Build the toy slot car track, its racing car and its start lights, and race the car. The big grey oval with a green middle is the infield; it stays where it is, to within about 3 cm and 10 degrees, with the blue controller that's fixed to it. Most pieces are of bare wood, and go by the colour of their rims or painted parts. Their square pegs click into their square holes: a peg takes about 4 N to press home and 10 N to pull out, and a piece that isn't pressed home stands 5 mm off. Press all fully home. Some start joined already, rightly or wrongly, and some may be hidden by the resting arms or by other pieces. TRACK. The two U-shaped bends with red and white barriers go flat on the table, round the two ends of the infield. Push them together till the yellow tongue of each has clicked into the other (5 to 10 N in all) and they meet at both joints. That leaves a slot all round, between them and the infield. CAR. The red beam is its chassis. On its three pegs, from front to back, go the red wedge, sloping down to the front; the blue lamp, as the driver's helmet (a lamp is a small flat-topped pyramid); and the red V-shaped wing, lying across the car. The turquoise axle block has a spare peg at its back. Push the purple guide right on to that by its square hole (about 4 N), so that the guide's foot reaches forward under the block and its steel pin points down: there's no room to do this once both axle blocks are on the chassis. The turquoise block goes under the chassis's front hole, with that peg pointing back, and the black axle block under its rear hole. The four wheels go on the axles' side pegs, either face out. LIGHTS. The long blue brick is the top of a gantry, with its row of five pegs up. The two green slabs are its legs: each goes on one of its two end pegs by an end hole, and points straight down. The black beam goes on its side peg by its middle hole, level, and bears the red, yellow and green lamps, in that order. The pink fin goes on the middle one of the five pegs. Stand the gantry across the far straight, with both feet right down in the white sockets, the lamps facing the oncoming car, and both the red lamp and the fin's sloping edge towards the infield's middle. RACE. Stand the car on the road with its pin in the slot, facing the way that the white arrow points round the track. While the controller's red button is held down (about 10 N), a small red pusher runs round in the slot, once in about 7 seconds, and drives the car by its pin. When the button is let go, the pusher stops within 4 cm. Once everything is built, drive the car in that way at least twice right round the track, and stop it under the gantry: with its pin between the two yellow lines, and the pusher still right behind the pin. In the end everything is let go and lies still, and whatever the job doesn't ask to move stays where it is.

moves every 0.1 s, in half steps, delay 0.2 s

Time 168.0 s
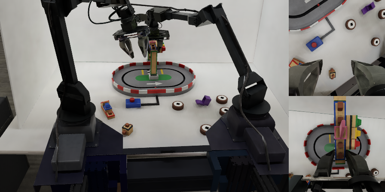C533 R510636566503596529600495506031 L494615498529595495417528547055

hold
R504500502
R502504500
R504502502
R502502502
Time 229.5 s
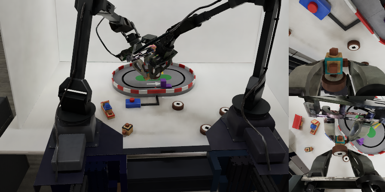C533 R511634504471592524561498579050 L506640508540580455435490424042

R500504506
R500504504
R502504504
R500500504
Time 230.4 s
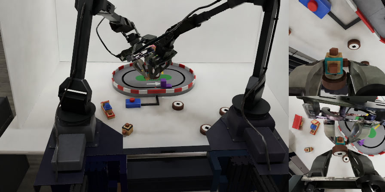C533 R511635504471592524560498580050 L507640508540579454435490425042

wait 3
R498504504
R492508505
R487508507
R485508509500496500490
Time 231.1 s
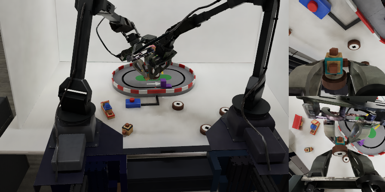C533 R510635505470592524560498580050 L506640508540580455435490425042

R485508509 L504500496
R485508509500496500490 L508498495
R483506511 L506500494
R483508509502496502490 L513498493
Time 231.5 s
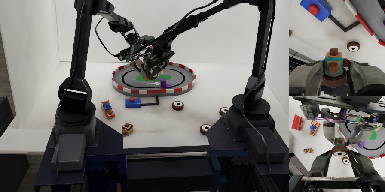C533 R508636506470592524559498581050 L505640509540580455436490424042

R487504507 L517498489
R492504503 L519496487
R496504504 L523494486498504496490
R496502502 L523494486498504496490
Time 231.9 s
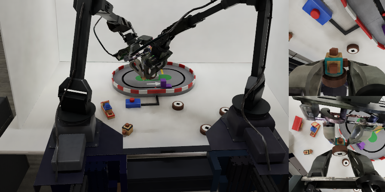C533 R506637507469592524558498582050 L503641510540581457437490423042

R496504502 L525494484496504496490
R496504502 L523496484496504496490
R494502502 L525494486498506496490
R494502502 L525494486498506496490
R496502500 L523496484496504496490
R496502502 L523496484496506496490
R496502500 L523496484496504496490
R498502500 L523496484496506496490
R500500502 L523494484498506496490
R500500500500500500518 L523496484496504496490
R500500500500500500518 L525494484496504496490
R500500500500500500515 L523496484498506496490
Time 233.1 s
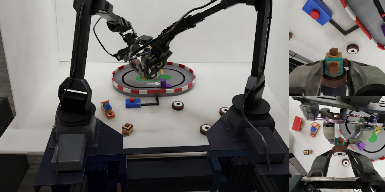C533 R506637508469592524558499582052 L503640510540581457437490423042

L502502498
L496502502
L496502502
L496502504
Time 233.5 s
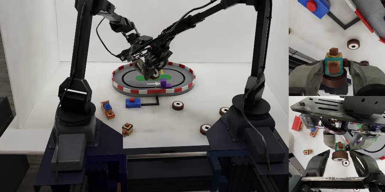C533 R506637508469592523558499582066 L507640508541579455435490425042

R504482496 L496502502
R513466493 L496500502
R519442487 L496500502
R523430486 L496502500
R535436493498504498500 L496502500
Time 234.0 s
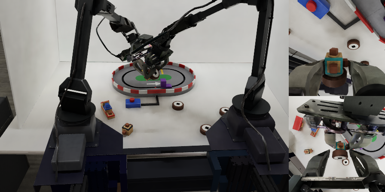C533 R508633507469592523558499582066 L507640508540579455435490425042

R546446499496508496500 L496502500
R575484518489520489500
R600516533481528485500
R622544537475536480500
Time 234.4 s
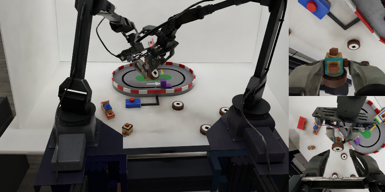C533 R515625506472594522561499579066 L507640508540580455435490425042

R632560532472540478500
R633574516466540475500
R634576508466542477500
R635576492461544479500
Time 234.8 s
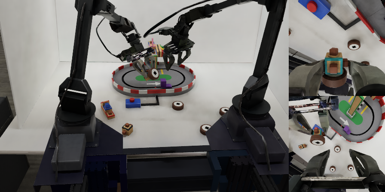C533 R533631513485598515575501566066 L507640508540580455435490425042

R638576482461546479500
R635572468457546481500
R632574455455548481500
R625572439453550483500
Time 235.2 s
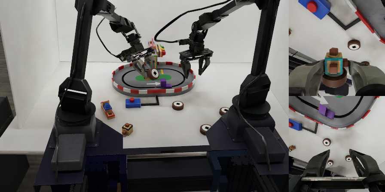C533 R556643515498600497590503544066 L507640508540580455435490425042

R618570428451550486500
R600564417453548489500
R587558412455544491500
R558554418462534495500
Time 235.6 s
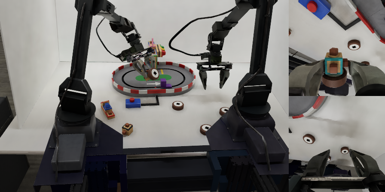C533 R577654507502596472599502514066 L507640508540580455435490425042

R540548425470526498500
R518540439480514499500
R505532454488506499500
R498520466492502499500
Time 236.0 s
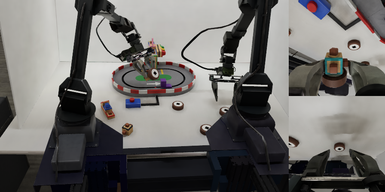C533 R588663497498589455600500495066 L507640508540580455435490425042

R498508472492502499500
R498502476492502499500
R500500476492502499500
R500502476492502499500
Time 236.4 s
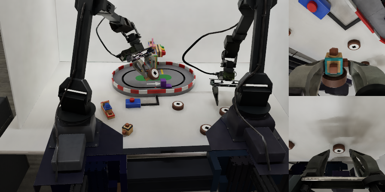C533 R588667495497589455600500494066 L507640508540580455435490425042

R498500476492502499500
R497500482
R499500488
R500500494
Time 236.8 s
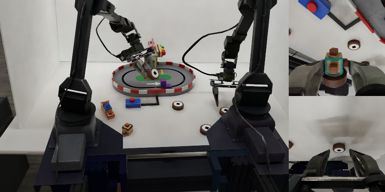C533 R588667493497588453600500493066 L507640508540580455435490425042

hold
hold
hold
hold
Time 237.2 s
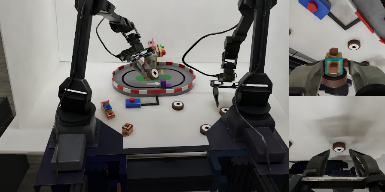C533 R588667492497588452600500493066 L507640508540580455435490425042

R497512490
R494526477498500500500
R494534475
R496532478
R497520490
R496510494
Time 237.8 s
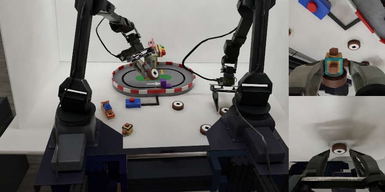C533 R587671488497587451600499492066 L507640508540580455435490425042

R498502498
hold
hold
hold
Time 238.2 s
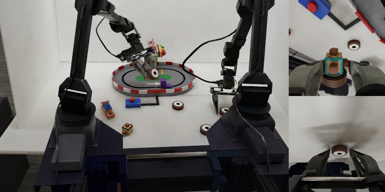C533 R587673488497587451600499492066 L507640508540580455435490425042

R498500500500498500460
R498500500500498500460
R500500500500498500460
R500502500500500500460
R500500500500500500460
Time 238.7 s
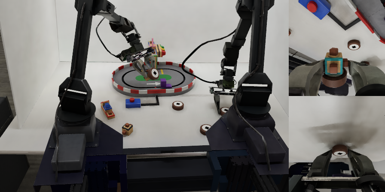C533 R587673487497587451600499493050 L507640508540580455435490425042

R500500500500500500460
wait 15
R500482500 L506502498508508497490
R500464500 L510506497519516491490
R485444515496512502490 L518510495535528487490
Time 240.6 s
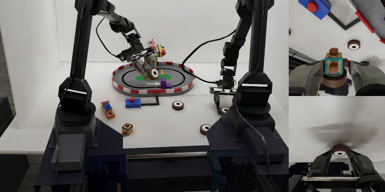C533 R587672487497587450600499493050 L507640508540580455434492425042

R470430530492524501490 L527512494547538481490
R441426560484542505490 L531512494558548480490
R420424582477556508490 L528510496564552481490
R405426591471558514490 L528506498565554483490
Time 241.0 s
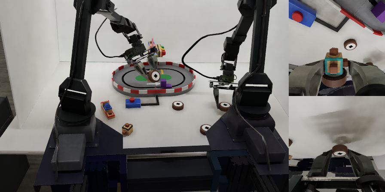C533 R584664489491583446598499482050 L509642508541585466422514439042

R399428591469554518490 L528504496565556485490
R399422591466546522490 L526498498567558487490
R401416589466540526490 L528496498567558489490
R407408587466534530490 L526490500567556493490
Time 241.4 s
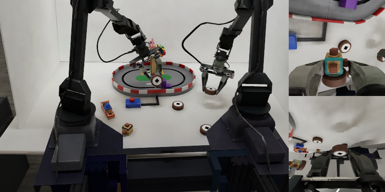C533 R568652502466571438587498450050 L514643508543590488410540481042

R412402584468528532490 L528486498567556495490
R420392578467522536490 L526482500568556499490
R426386575467516538490 L526480500568554501490
R437388562469508538490 L526474502562548503490
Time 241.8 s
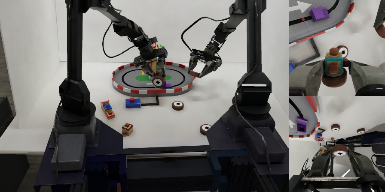C533 R552637516442548434574497433050 L518641508547588509415542532042

R446392550473502538490 L524472504554542504490
R456414531479498535490 L525472510542532505490
R461434515484494529490 L527472516532524504490
R468466500493496520490 L525476518520514503490
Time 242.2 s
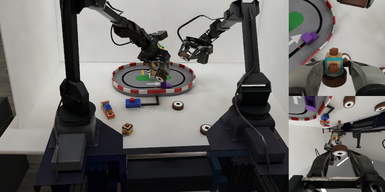C533 R542621525432521430571497430050 L522637509551582527430522568042

R473484492501498510490 L526476522510506501490
R484490495504500504490 L519486517
R492490499 L513494509
R496486502504500504490 L508502505
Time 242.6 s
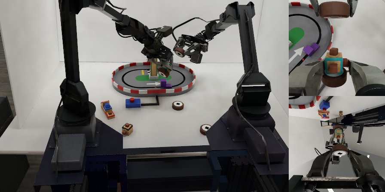C533 R536617525432510428573498431050 L525632512552579532435513574042

R496486502504500504490 L506506502
R498484502504500504490 L506506502
R498486500 L506506502
R500488502 L506506502
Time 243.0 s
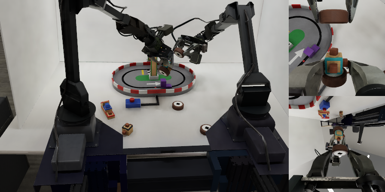C533 R536617525432510428573498431050 L525632512552579532435513575042

R498488500 L504504502
R498490500
R500490502
R500492502
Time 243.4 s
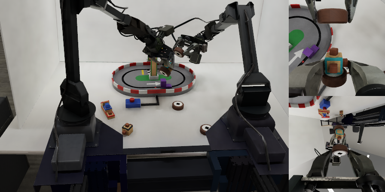C533 R536617525431509428573499431050 L526632513552580531435513575042

R500494502
hold
hold
hold
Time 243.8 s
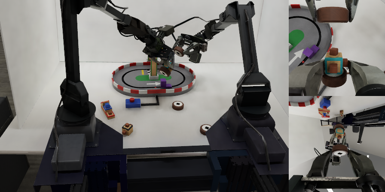C533 R536616525431509428573500431050 L526632513552580531435513575042

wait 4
R491510489506494504490
R482520479511490511490
R474528468513486513490
R472534466509486513490
R480532472504490506490
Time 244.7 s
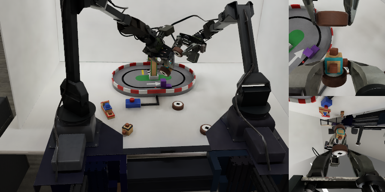C533 R534617523434511425575511435050 L526632513552580532435513575042

R486532479
R495526486494498498490
R501524490492500497490
R501520492494500498490
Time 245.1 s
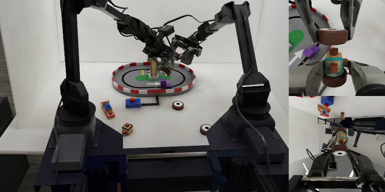C533 R530619520437512423578516439050 L526632513552580532435513575042

R500518494494500500490
R500518494494500500490
R500516494494500500490
R500514496
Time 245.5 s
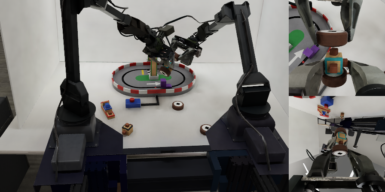C533 R530620519437512423578515439050 L526632513552580532435513575042

R502510498
R502506498
hold
hold
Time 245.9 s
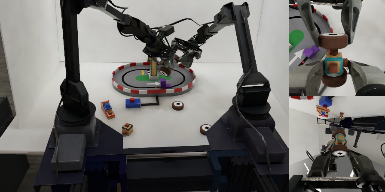C533 R530621519437511423578514439050 L526632513552580532435513575042

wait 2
R500502500
R498504498
R496504496
R494506494
R494506494
